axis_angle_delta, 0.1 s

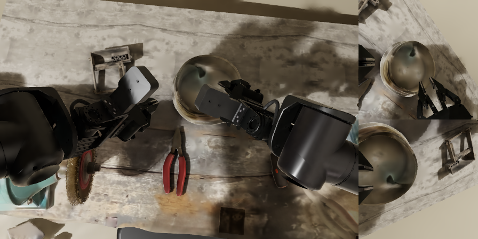R 523 -85 131, 63 30 -71, 76 -44 49, 20. L 472 77 183, 45 -48 -75, -79 -60 -9, 0. Camera 232 20 883, 29 -1 -96, -2 -100 0

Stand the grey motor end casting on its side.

right position: 2.6 -1.1 0.1; rotation: -0.74 0.23 0.63 9.5; gripper: 0.9
left position: 1.5 -0.1 -1.1; rotation: 0.93 -0.04 -0.38 5.5
